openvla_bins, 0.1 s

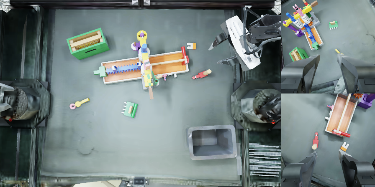R 250 -129 564, -25 9 96, -46 -89 -3, 45. L -313 8 399, 69 6 73, -30 93 20, 32. Camera 717, 0 -7 -100

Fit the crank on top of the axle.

133 131 137 126 128 133 181 128 128 128 128 128 128 128
